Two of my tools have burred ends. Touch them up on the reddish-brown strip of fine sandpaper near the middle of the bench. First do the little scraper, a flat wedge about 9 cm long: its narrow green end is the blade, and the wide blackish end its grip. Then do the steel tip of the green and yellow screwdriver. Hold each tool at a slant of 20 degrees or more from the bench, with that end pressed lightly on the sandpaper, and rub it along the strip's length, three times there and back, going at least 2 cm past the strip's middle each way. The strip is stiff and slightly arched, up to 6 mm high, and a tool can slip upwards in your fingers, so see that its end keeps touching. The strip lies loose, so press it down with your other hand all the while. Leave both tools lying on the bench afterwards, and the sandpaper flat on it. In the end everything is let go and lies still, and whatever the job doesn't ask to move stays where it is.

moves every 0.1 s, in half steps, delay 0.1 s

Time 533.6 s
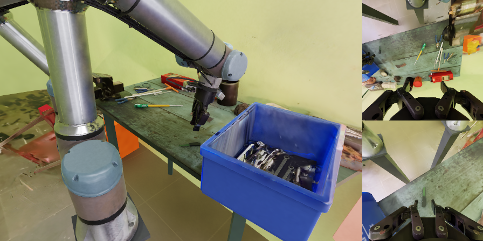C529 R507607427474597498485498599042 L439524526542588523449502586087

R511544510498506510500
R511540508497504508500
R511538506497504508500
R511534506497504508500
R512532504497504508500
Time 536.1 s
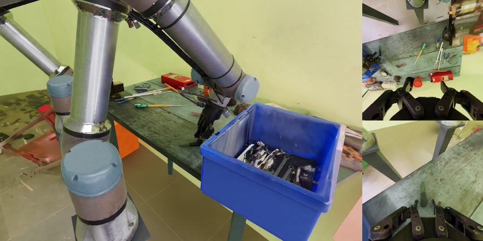C529 R511623428463593497491500600042 L439524526542588523449502586087

R504508503500500502500
R504506503
R504504501
hold
hold
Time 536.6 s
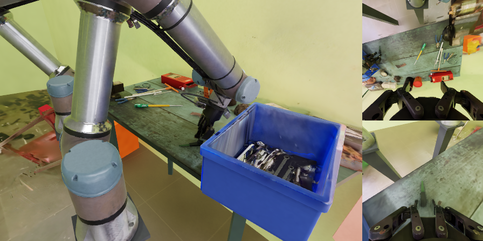C529 R511623429463593497491500600042 L439524526542588523449502586087

hold
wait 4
R498502500 L500500500500500500460
R498502500500504500500 L500500500500500500460
R498504498 L500500500500500500460
R498506498
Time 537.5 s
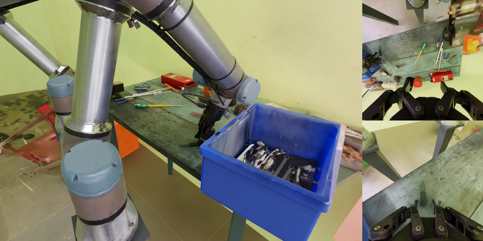C529 R511624429462593497492500600042 L439524526542588523449502586071

R497508495500506500500 L500500500500500500460
R497508495 L500500500500500500460
R497508495 L500500500500500500460
R497506495500506500500 L500500500500500500460
R497506495 L500500500500500500467
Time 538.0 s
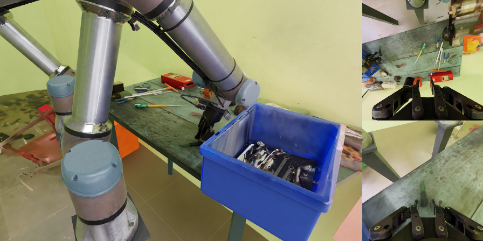C529 R511625428462593498494500600042 L439524526542588523449502586017

R498506498 L500500500500500500483
R498506498 L500500500500500500492
R498506498 L500500500500500500493
R498508498
R498508498
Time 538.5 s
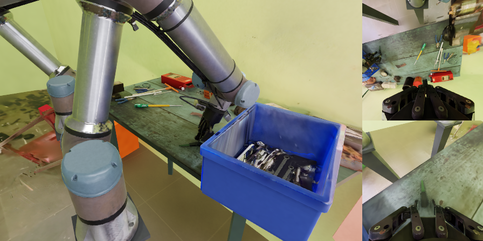C529 R511626428463593499496500600042 L439524526542588523449502586000

R498510498
R498508500
R498508500
R496508499
R496508499
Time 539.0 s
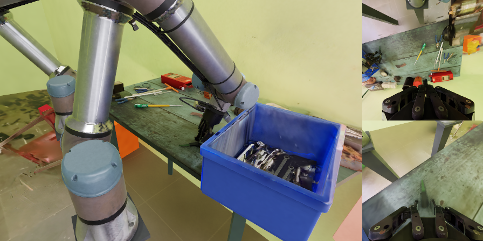C529 R511627428463593499496500600042 L439524526542588523449502586000

R496508499
R496508499
R496508499
R500500500
hold
R500498500
R500496500
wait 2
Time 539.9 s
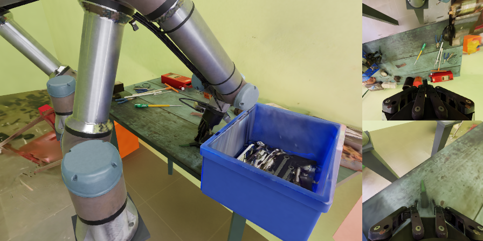C529 R511627428462593499496500600042 L439524526542588523449502586000

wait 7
R498500498
R496500497
R494500499500498500500
R492502499500496500500
R490502498
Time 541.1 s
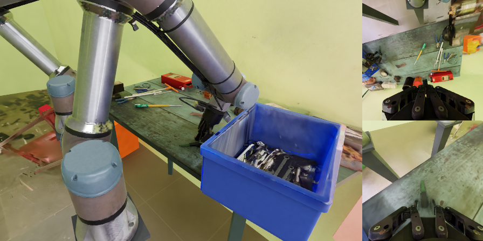C529 R511626428463593499495500600042 L439524526542588523449502586000

R490502498500494500500
R490502498
R492502499
R494502497
R496502497
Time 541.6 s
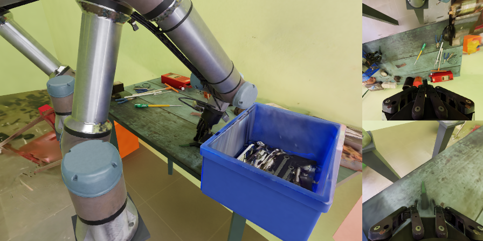C529 R509627428463593498493500600042 L439524526542588523449502586000

hold
hold
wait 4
R500500500500500500460
R500500500500500500460
R500500500500500500460
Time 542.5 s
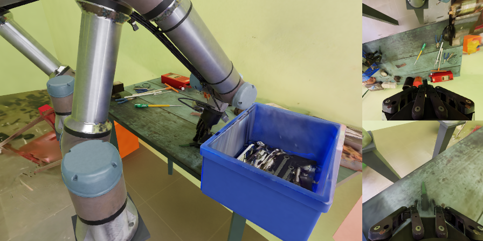C529 R509627427463593498493500600042 L439524526542588523449502586000

R500500500
R500500500500500500467
R500500502500500500480
R500500502500500500480
R500500502500500500480
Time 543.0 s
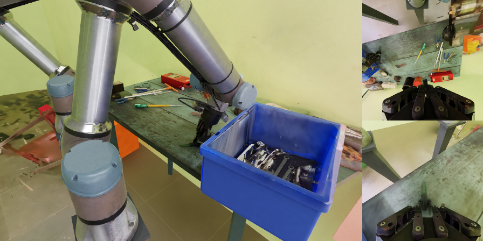C529 R509627428463593498493500600021 L439524526542588523449502586000

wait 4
R502478500
R502456500
R500456498
R500464500
R500476498
R500488500
R500492500
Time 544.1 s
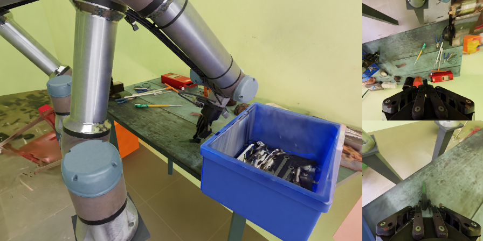C529 R509622428463593497493500600021 L439524526542588523449502586000

R500496500
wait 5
R502500500
R504500503496504499490
R507498505494508499490
R512498510488514498490
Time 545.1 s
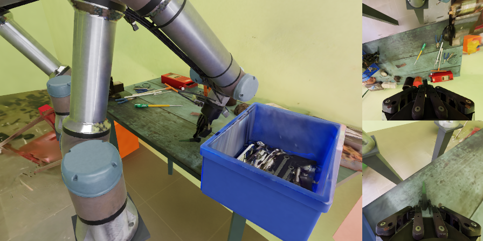C529 R509621428463593498493500600020 L439524526542588523449502586000

R518496515484518497490
R523496520479524494490
R528494527475530494490
R531492532471536491490
R535490536467542490490
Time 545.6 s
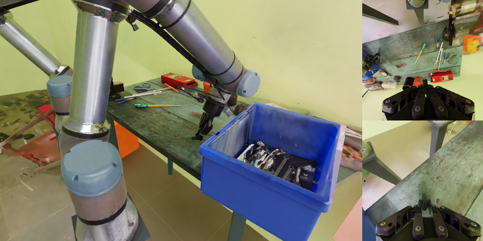C529 R513620431464593493505510599020 L439524526542588523449502586000

R537488543465546488490
R539488547464550486490
R540488551463552482490
R539486555461556479490
R539486559459558477490
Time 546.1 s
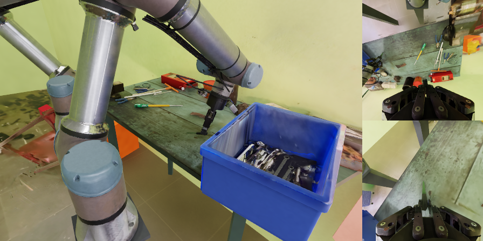C529 R518618438468593484531526591020 L439524526542588523449502586000

R538484563460560475490
R537484567460562471490
R537484571461562469490
R534484573461564465490
R530486574464564463490
